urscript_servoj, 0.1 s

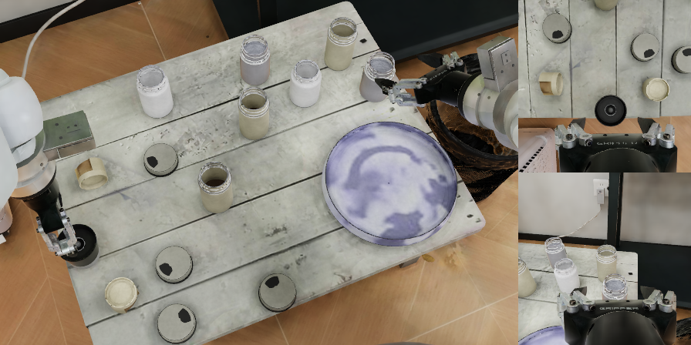R joints -12 21 -48 105 88 -13 28, 603 -294 428, 81 13 -58, 15 -99 0, 84. L joints -54 -69 133 -76 -64 11 49, 549 274 412, 0 0 -100, -100 1 0, 81. Camera 123 156 1265, 42 -18 -89, -39 -92 0
servoj([-0.2161, 0.3625, -0.8308, 1.8409, 1.5287, -0.2323, 0.4858]) # right
rq_move(44) # right
servoj([-0.9480, -1.2018, 2.3216, -1.3268, -1.1197, 0.1895, 0.8466]) # left
rq_move(51) # left

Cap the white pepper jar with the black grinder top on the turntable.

servoj([-0.2050, 0.4349, -0.8312, 1.8128, 1.5172, -0.2539, 0.5053]) # right
rq_move(42) # right
